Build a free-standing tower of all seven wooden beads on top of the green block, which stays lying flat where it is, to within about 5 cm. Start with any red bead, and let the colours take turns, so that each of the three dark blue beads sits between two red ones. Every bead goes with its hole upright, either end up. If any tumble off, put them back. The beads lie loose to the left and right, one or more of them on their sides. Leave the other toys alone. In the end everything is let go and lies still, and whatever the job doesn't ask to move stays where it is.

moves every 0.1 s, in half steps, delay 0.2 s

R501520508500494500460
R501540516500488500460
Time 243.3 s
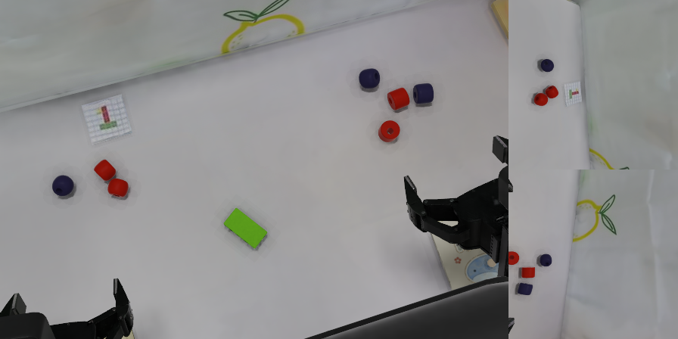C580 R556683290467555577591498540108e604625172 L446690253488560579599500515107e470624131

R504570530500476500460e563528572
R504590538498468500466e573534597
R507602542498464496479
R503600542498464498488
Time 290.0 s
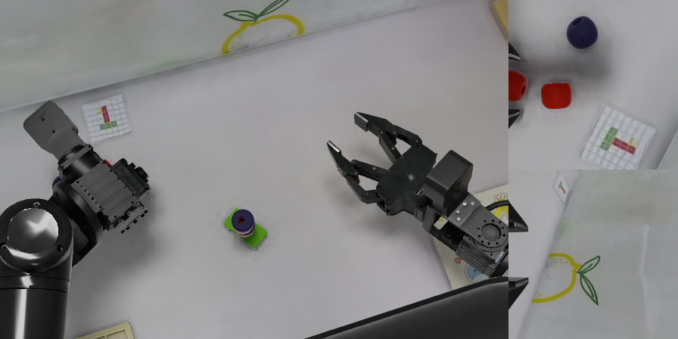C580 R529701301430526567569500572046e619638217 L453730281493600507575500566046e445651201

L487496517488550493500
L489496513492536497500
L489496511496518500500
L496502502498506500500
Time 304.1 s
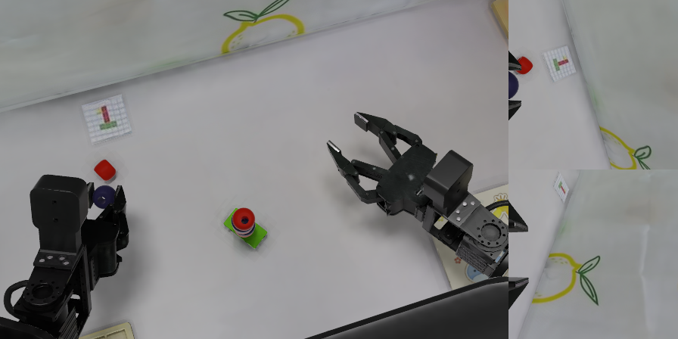C580 R529701301430526567569500572046e619638217 L459698277506575566599501490029e441644163

L617460478474496500490
L591472486480498499490
L564480496488500499490
L534498492486498503490
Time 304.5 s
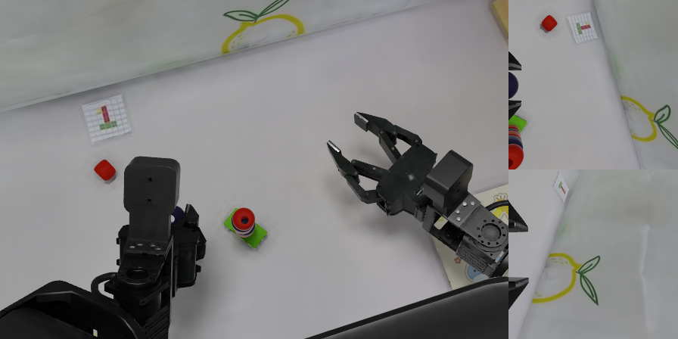C580 R529701301430526567569500572046e619638217 L482691272505585552600499492029e458652173

L537502490484498503490
L547508489484498501490
L553512488484498501490
L545512489490500499490
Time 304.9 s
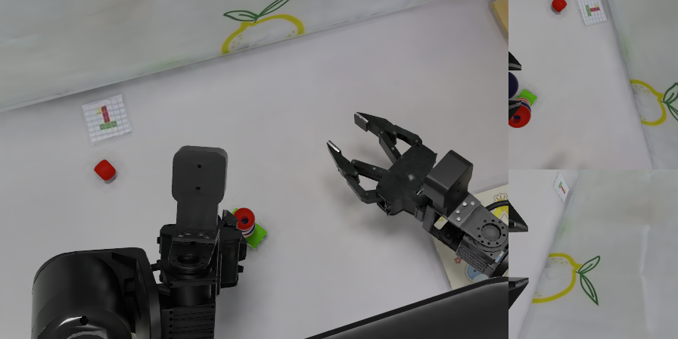C580 R529701301430526567569500572046e619638217 L489691269502590543600501494029e461653181

L538512492494500498490e484500507
L518508495e474500504
L506506498
hold
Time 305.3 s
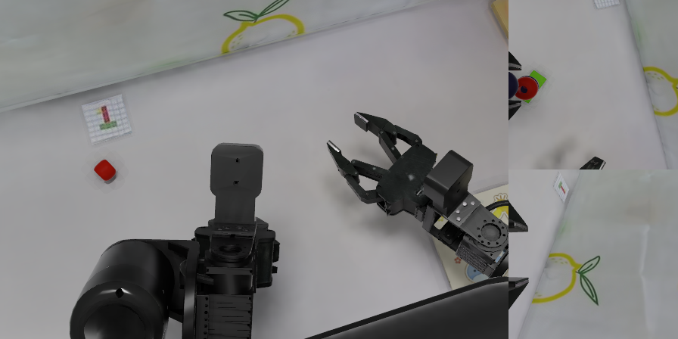C580 R529701301430526567569500572046e619638217 L496693267502593538600500494029e464654183

hold
hold
L499502510
L501504518
L501502516e465500522
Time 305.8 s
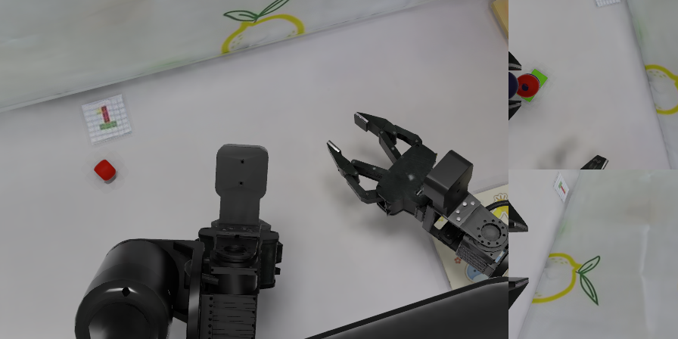C580 R529701301430526567569500572046e619638217 L496693268501593538600501494029e461654185

L503502514e453498521
L497506512
L503506512
L501506512e465496520
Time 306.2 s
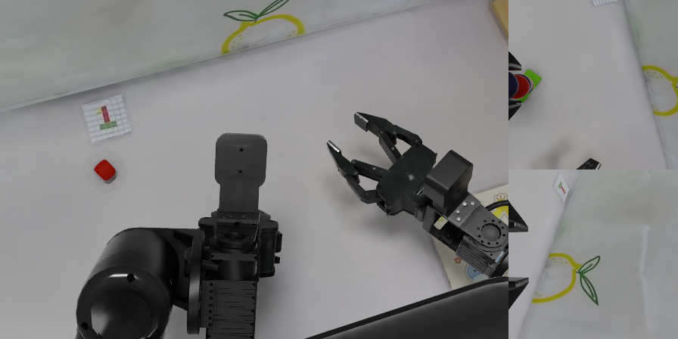C580 R529701301430526567569500572046e619638217 L496694271502593538600501494029e456654188

L501508508e453494519
L498512504
L502508500
Le480496505
